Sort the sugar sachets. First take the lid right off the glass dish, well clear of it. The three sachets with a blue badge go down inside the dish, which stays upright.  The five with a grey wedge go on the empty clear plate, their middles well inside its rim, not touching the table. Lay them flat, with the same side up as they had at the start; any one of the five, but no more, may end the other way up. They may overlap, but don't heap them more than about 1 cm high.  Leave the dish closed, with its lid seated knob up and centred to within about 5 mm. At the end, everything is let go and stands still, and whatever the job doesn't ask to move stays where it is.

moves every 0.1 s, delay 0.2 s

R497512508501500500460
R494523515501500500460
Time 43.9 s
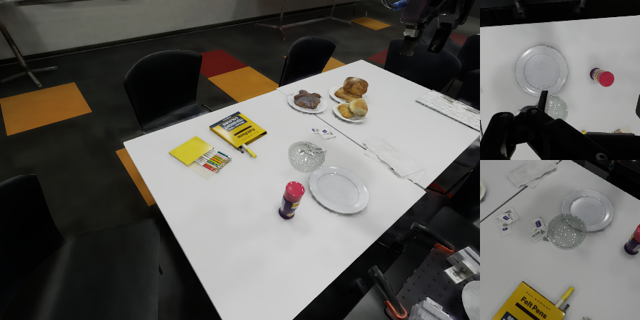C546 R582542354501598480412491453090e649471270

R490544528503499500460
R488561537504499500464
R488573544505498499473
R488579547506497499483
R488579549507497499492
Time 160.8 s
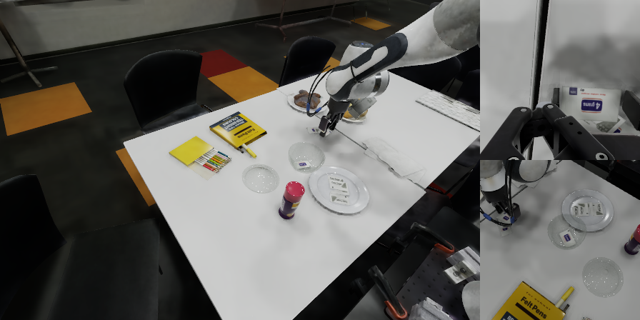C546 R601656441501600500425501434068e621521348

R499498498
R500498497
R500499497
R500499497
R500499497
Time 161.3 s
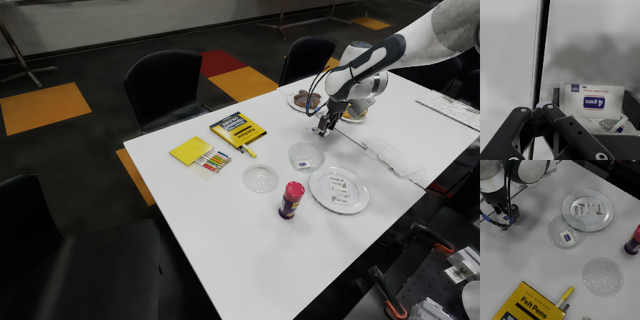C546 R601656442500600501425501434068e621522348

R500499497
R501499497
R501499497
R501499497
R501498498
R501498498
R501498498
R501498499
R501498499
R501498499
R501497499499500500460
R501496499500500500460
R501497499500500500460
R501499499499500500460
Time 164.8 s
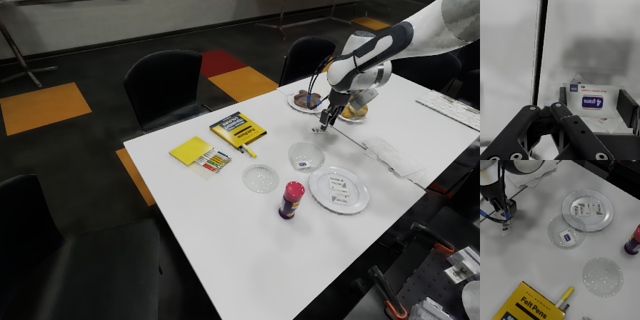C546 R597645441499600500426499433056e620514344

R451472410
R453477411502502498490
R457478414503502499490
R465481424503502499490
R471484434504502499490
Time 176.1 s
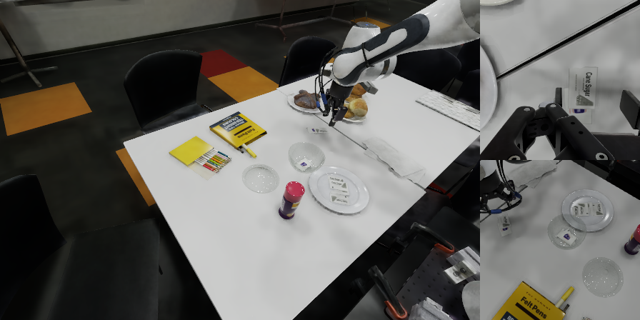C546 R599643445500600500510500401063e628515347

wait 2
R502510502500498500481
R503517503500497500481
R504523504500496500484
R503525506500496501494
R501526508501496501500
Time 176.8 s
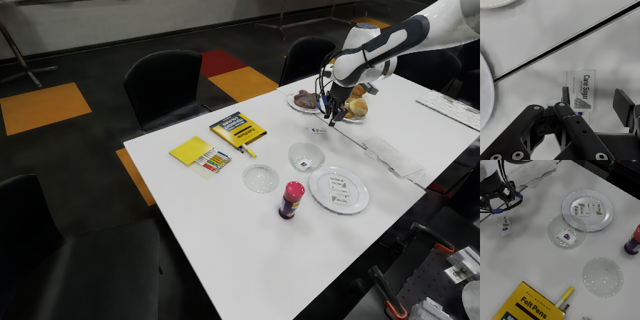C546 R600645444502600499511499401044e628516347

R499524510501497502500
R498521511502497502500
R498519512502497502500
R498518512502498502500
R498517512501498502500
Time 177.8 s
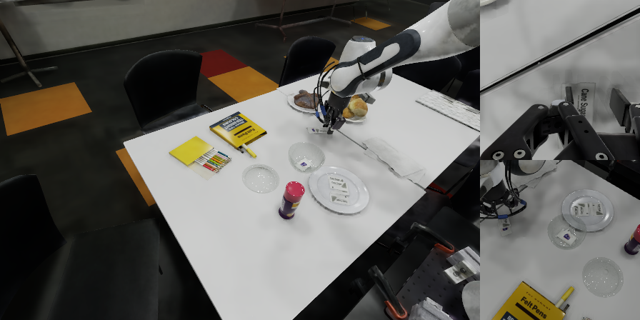C546 R601653443502600498512498401044e628520349

R498509511501498502500
R498509511501498502500
R498508510
R498507507
R498504504
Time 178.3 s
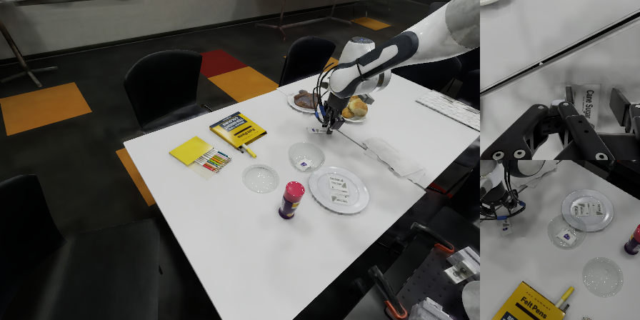C546 R601654444501600499513499401044e628522350

R497501501
R497500499
R498500498
R498500497
R498500497
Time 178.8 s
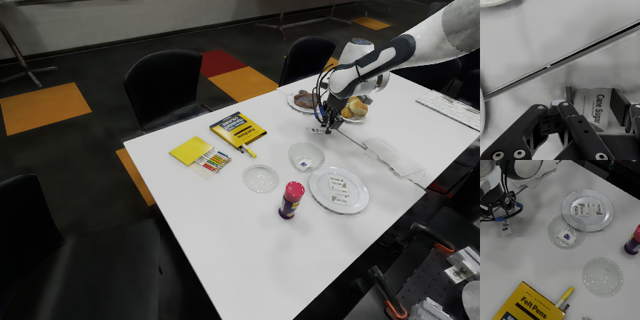C546 R601655446501600500514500401044e628524351

R498500497499500500460
R499500497499500500460
R499501497500500500460
R501499496500500500468
R501499496500500500468
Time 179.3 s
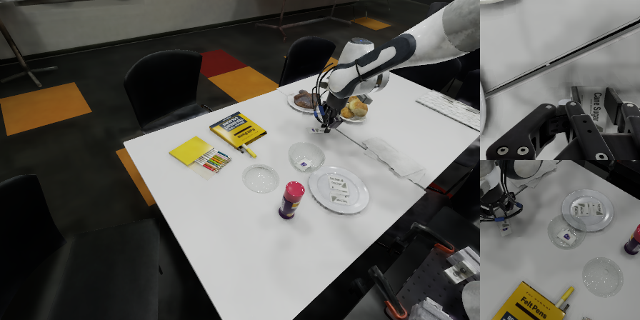C546 R600655446500600500514500401032e628523351

R501499496500500500468
R501499496
R501499496
R501499496
R501499496
R501499496
R501499496
R501499496
R501499496
R501499496
R501499496
R501499496
R501499496
R501490496
R501481496
R500465485
R500450474499501499490
R500452448499505499490
R500460425499508499490
R500473406499513499490
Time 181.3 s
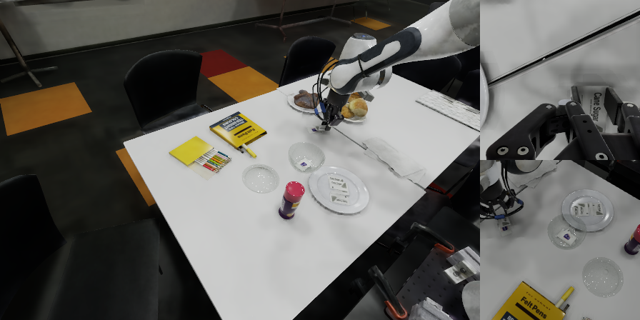C546 R599649444500600500514501401032e629519348

R500482396499515499490
R501485394500518499490
R502484396500519498490
R504483399501519498490
R504482402501519498490
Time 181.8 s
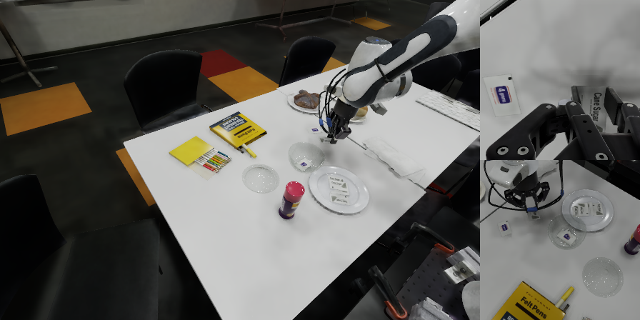C546 R596645415499600499502499400032e628500336

R504482405502518499490
R503482407502517499490
R503486416502514499490
R503491425502511499490
R503501448502507500490
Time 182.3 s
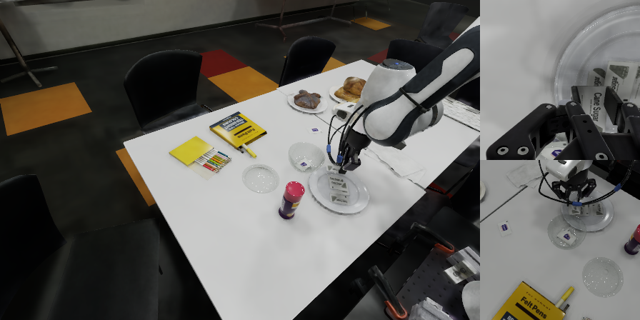C546 R595645379500600498484498401032e625488322

R504510468502505500490
R505512488502504499490
R504512501502504499490
R502510507502503499490
R500507508502503499490
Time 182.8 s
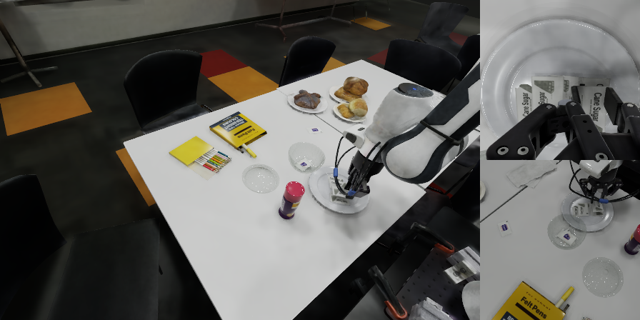C546 R595649359500600498478498402032e622485317

R499503509502502499490
R498500510
R498498510
R498498511
R498498511
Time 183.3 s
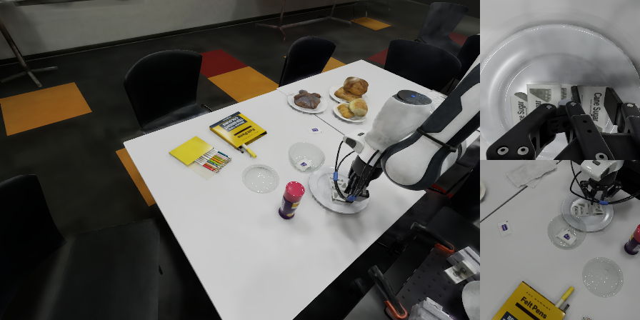C546 R596652358500600498478498402032e621486319

R498498509
R499499506
R500500502
hold
hold
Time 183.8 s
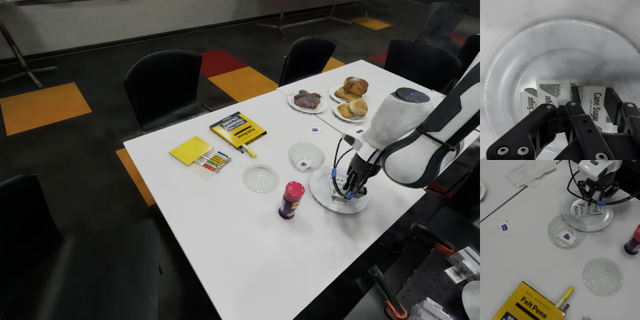C546 R595651361500600501476501403032e620487318

hold
hold
hold
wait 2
R500499500500500500514
R500499500500500500512
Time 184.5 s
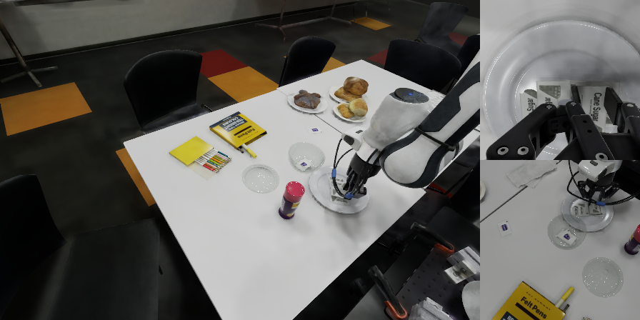C546 R595651361501600500476500403032e620487319

R500499500500500500512
R500499500500500500505
hold
hold
hold
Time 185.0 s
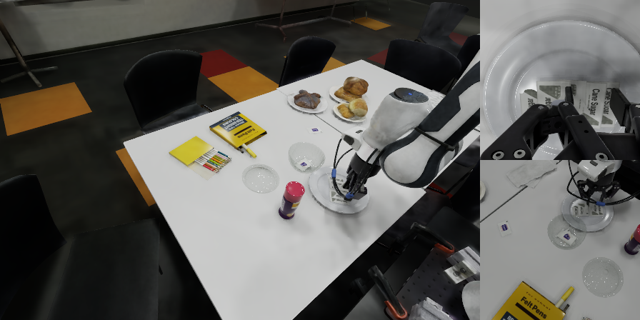C546 R595651361501600500476500403044e621486318

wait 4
R500486500
R500473500
R499456515500499501500
R498444529500497501500
R498453553500494501500
R498468570500490501500
R496487580500487502500
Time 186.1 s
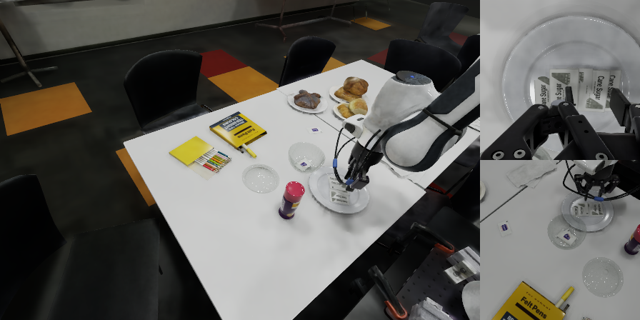C546 R595641367502600500477500403044e625483314

R493503584499485502500
R490513586498483502500
R487520588497482502500
R485522590497482502500
R485522591497482502500
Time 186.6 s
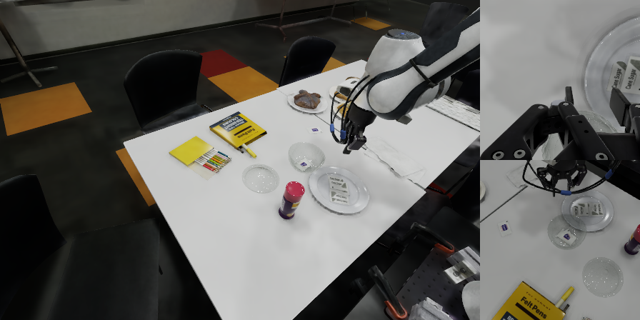C546 R595632399503600502495502400044e627486320

R485522591497483503500
R485521590497483503500
R486524581498486503500
R486528573498488503500
R487534553498491503500
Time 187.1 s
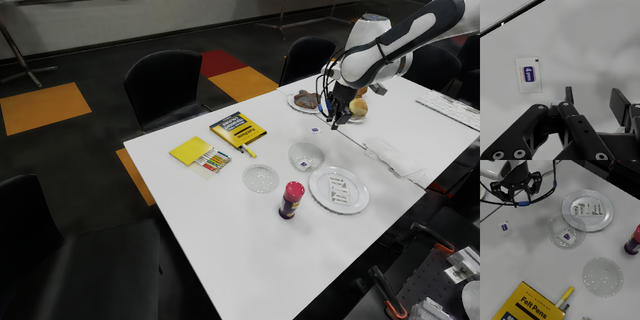C546 R593633427503600501513501401044e626499335

R488539537498492503500
R490534522499494502500
R492526512499496502500
R493518505499497502500
R494513502499497502500
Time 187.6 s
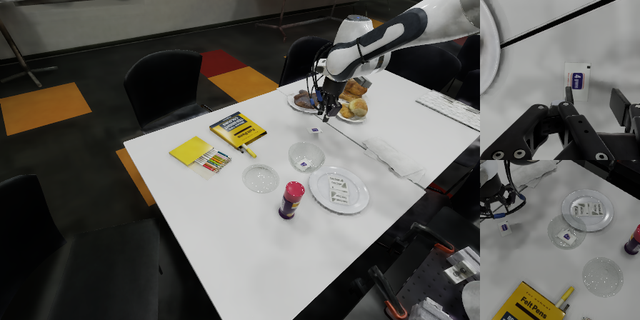C546 R592640444502600501520500402044e625514346

R494511500499497502500
R494512499499497502500
R496512499499498502500
R498510500
R499506501
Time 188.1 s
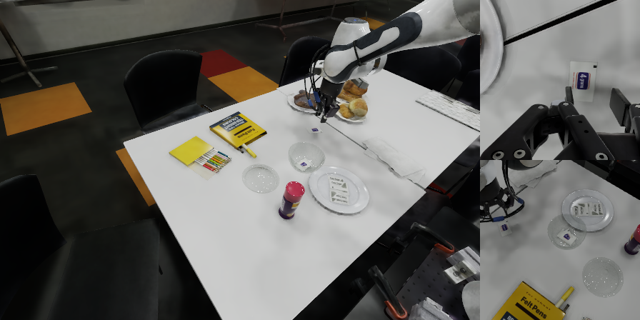C546 R590642444502600500522500403044e625517347

R499501502
R499499501
R498498501
R499498500
hold
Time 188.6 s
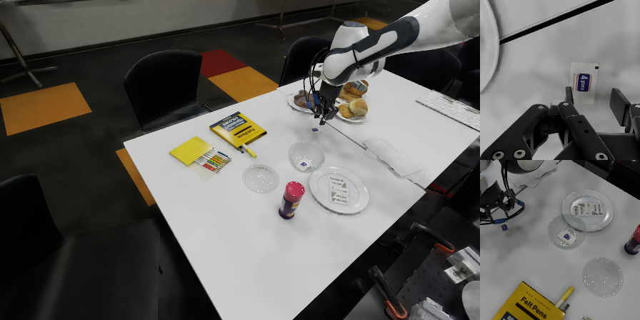C546 R590644445501600499523499403044e625518348

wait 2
R500499498
R500500498
R500500498
R500500498
R500500498
R500500498
R500500498
R500499498
R500499498
R500498499
R501498499
R501498499
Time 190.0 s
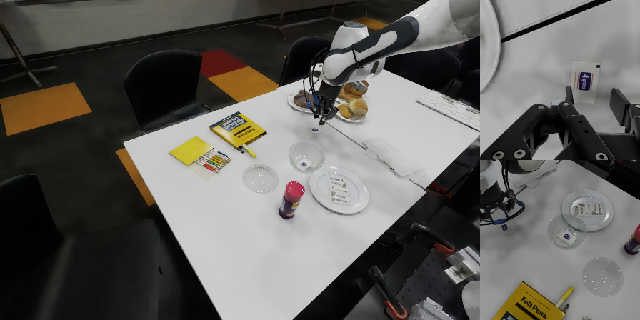C546 R590644445500600500523500403044e625518348

R500508499
R500516499500501500500
R499521500
R499523502
R499523504
R499522505
R499520506
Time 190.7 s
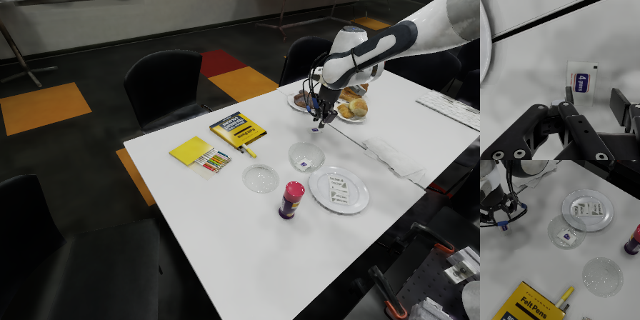C546 R590648443500600499523499403044e625519348

R499518506
R498516507
R498516508
R498514508
R498514509
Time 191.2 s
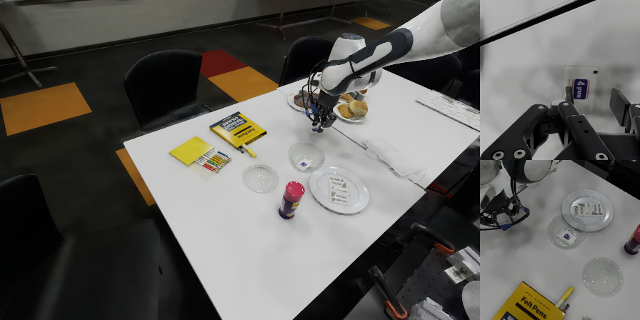C546 R590652442500600499523499403044e625521349

R498511509
R498510510
R498509510
R498508510
R498508509
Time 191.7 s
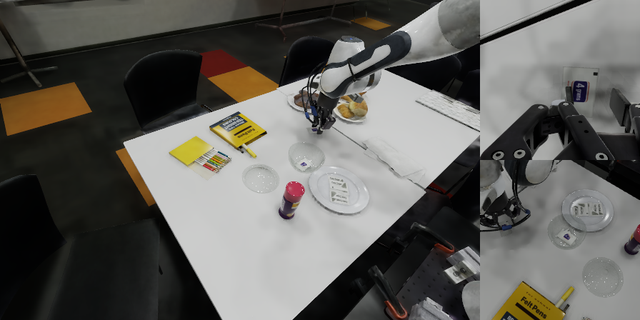C546 R590653442500600499523499403044e625523350

R498508509
R498508508
R499506507
R499503504
R500500502
hold
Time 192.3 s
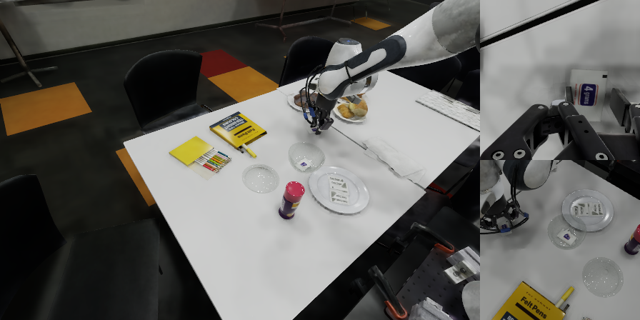C546 R589655445500600500522500402044e624525350

R502499498
R502499498
R502499498
R502499498499500499460
R502499498499500499460
R502499498499500500460
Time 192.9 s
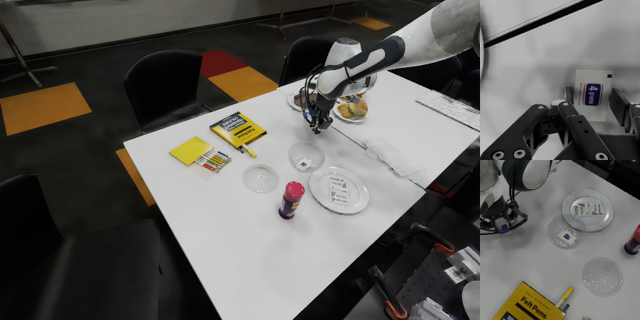C546 R589655445500600500522500402040e624526351

R502500497499500500468
R501500498500500500468
R501500498500500500468
R501500497
R501500498
R501500497
R501500497
R501500497
R501500498
R501500497
R501500498
R501500498
R501500498
R501500498
R501500498
R501500498
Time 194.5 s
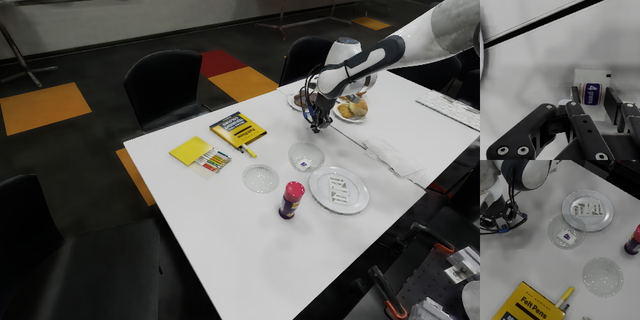C546 R589655445500600500521500402032e624526351

hold
hold
hold
hold
hold
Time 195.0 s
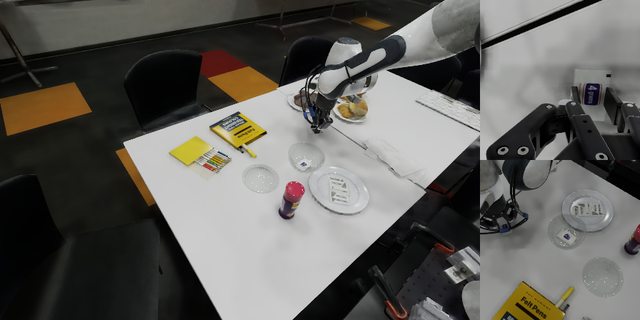C546 R589655445500600500521500402032e624525350

R500491500
R500482500
R496464491
R491447483
R481442461
R472445440
R466454423
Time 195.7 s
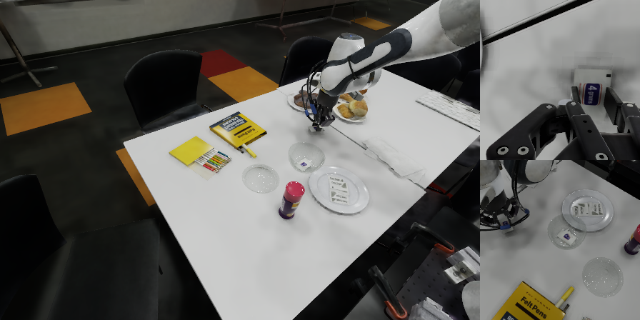C546 R588647441500600500521500402032e624517346

R465462415
R467467415
R469468418
R473472429
R476475439
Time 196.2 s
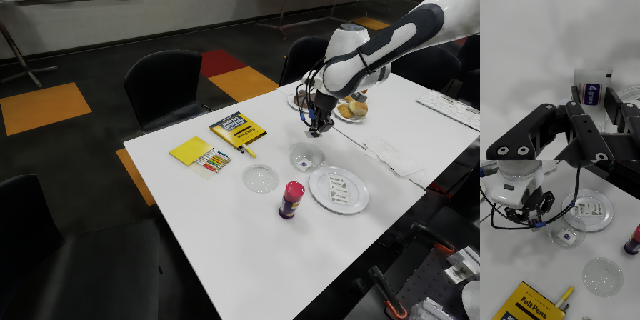C546 R576637414500600498521498402032e621500334

R483486459
R487496475
R492498492
R493496504
R493492510
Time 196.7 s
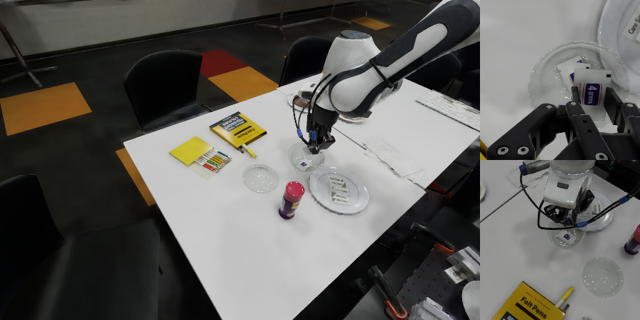C546 R570636391501600498521497402032e620490323

R492490514
R491489514
R491489514
R492490513
R494493510
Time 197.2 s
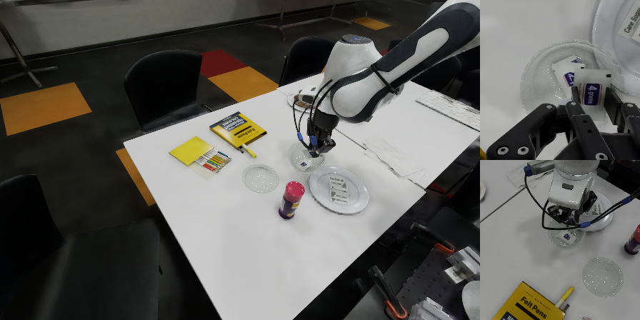C546 R570636391501600498521498402032e620490323

R496497505
R498500501
R499502499
R500502498
R500502498
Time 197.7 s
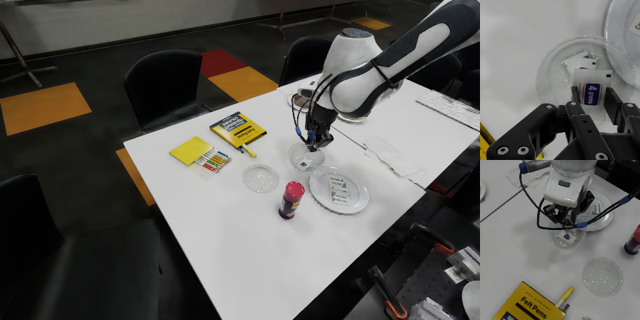C546 R568633394500600501521501402032e620490323

R500502498
R500502499
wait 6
R499511502
R500520503
R500531504
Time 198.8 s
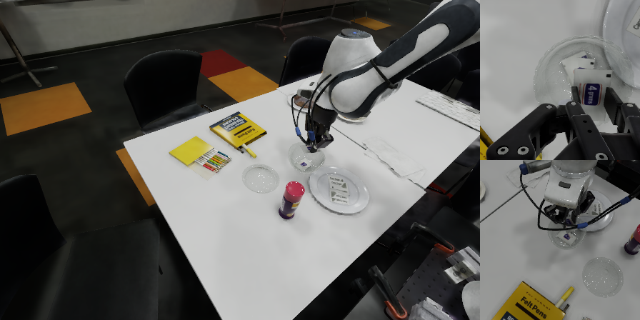C546 R568634393500600500521500402032e619491324

R499539505
R499539506
R499536506
R499525506
R499516506
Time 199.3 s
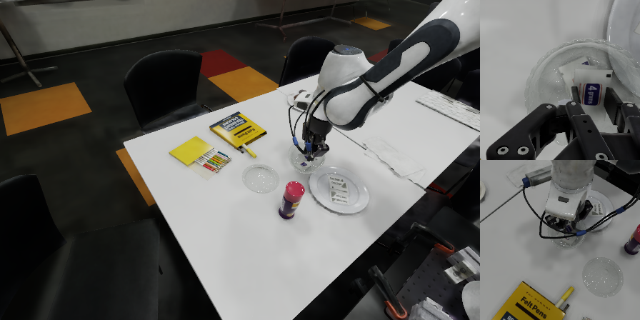C546 R568644393501600498521498402032e618496329

R498507506
R499502506
R499500505
R500500504
R500500503
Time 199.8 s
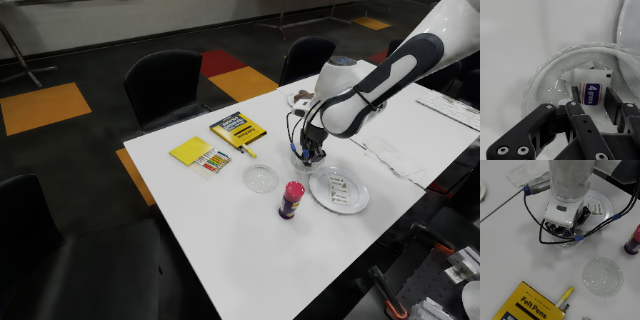C546 R568650393500600498521498402032e616500332

R500500503
R500500502
hold
hold
R502500499
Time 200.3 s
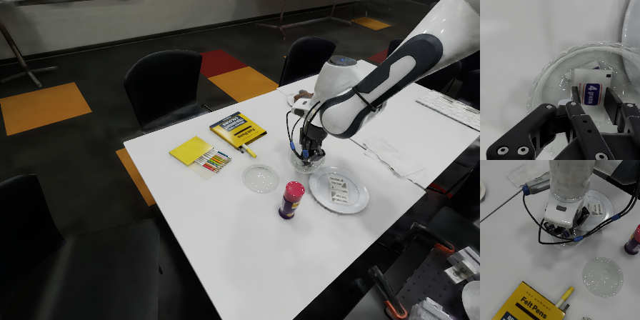C546 R568650395500600500521500402032e615500332

R502500498
R502500498
hold
hold
hold
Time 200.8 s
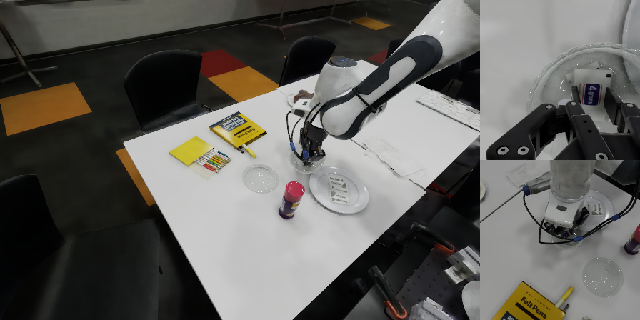C546 R568650394500600500521500402032e615500332

hold
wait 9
R500499500499500500514
R500499500499500500511
R500499500499500500511
hold
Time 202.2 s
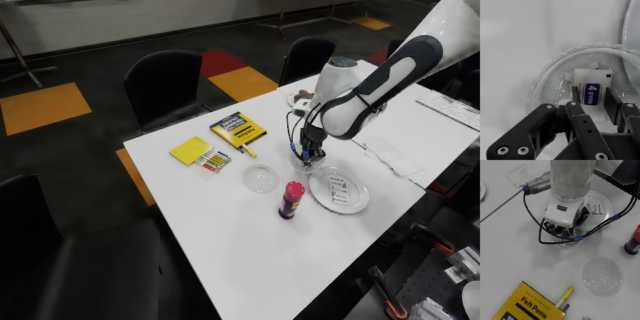C546 R568650395500600500521500402038e615500332

hold
hold
hold
hold
hold
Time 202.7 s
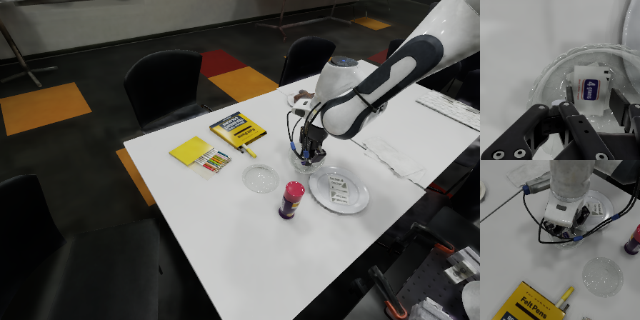C546 R568650394500600500521500402043e616499332

hold
hold
R499487501
R499474501
R496452499500511500500
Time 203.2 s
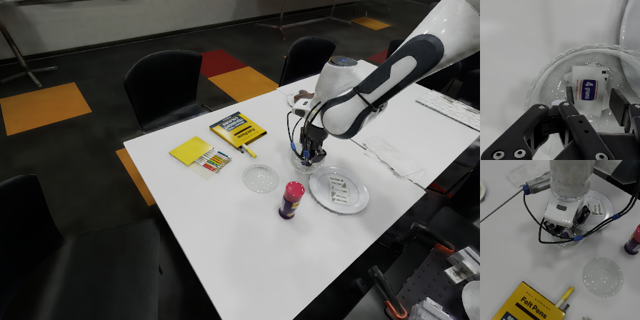C546 R568650394500600499521499402043e616499331

R493434497500522500500
R477439487501536500500
R462450476501545500500
R449475467501550500500
R445496465500552500500
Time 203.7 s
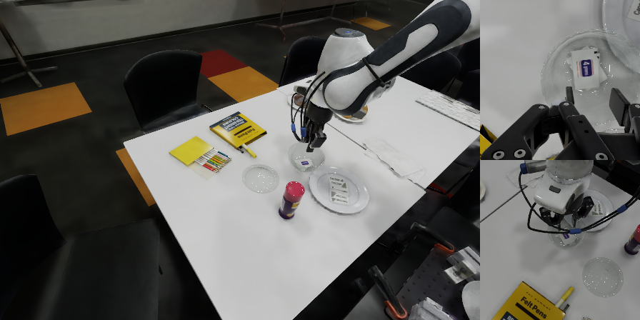C546 R563630394500600500493500400043e617491323

R444510467500553499500
R444516472500554499500
R445517478500549499500
R445519482500544499500
R454518488500533499500
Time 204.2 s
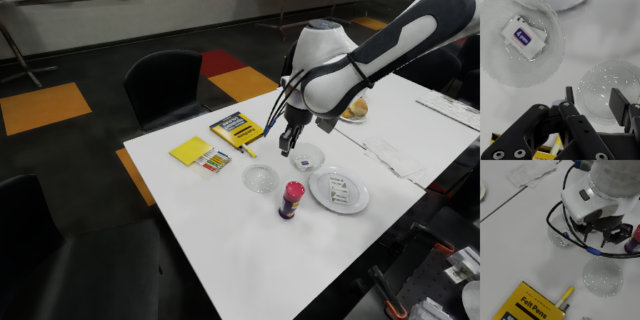C546 R544627380500600499440500420043e610489315

R462517493500525499500
R476514500500515500500
R487512504501509500500
R494510506501506499500
R496509506501504499500
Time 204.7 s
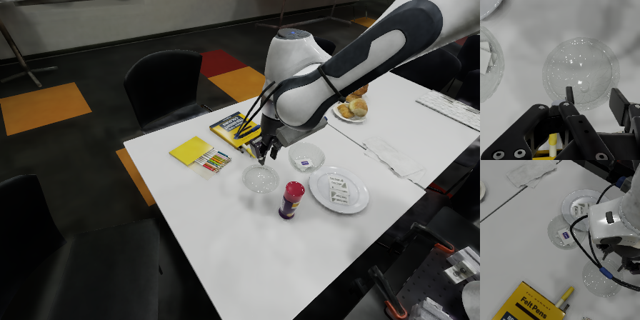C546 R530630374500600499417499444043e601493314

R496509505500504499500
R496509503500503499500
R496508502
R496506501
R497503501
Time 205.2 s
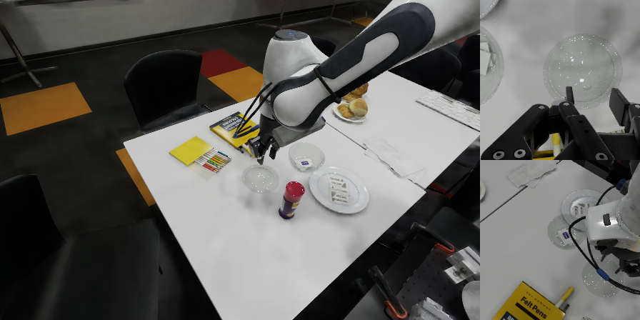C546 R529632375501600499415500448043e600495314

hold
hold
R502498500
R502498499
R502499499
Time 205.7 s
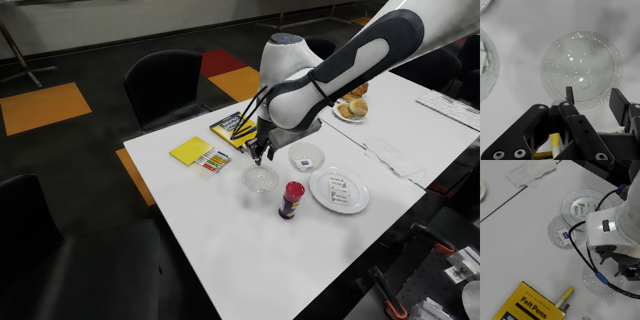C546 R528633375501600499414500449043e599496314

R501499499
R501499499
R501499499
R501499499
R501499499
R501499499
R501499499
R501499499
R501499499
R501499499
R501499499
R502507498
R503513498
R502518498
R500517500
R497518502
R496518503
R495518504502500502500
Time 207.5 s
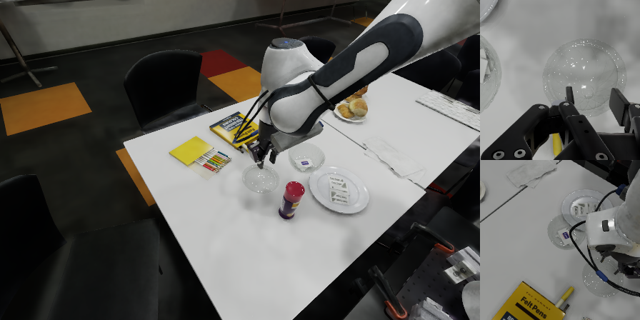C546 R530636374502600498414501449043e598497315

R495518504502500502500
R495518504
R495518504
R495516504
R495513504
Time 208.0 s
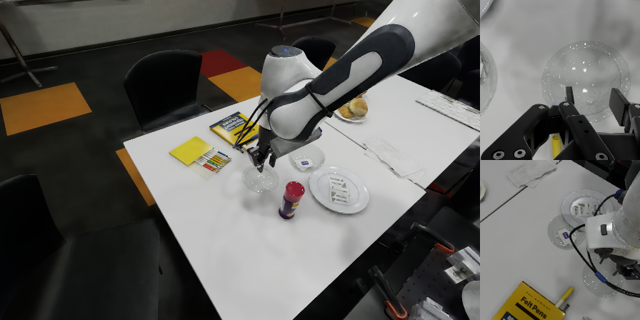C546 R530639374502600498414501449043e597498316

R494510505
R494508505
R494507505
R495507504
R496505503
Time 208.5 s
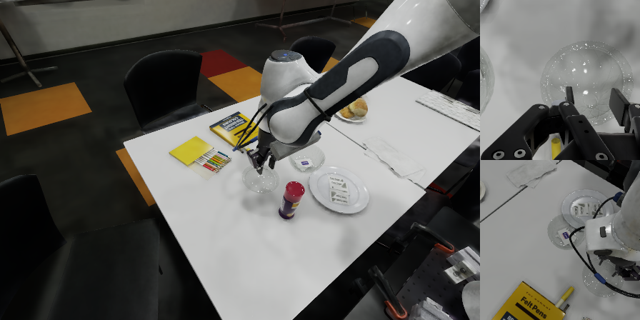C546 R530641374502600499414501449043e596499316

R497503503
R497501502
R498499501
hold
hold
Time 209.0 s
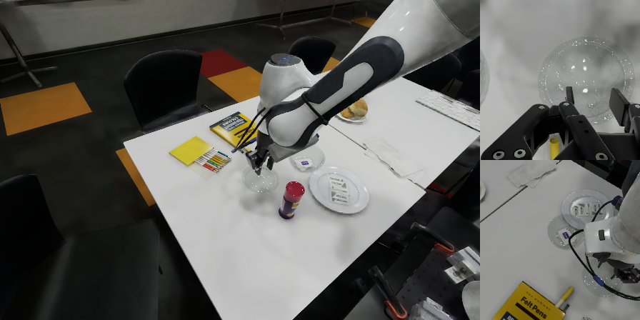C546 R529643375500600500414500449043e595501317

hold
hold
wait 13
R501499500500499500460
R501499500500499500460
R501499500500499500461
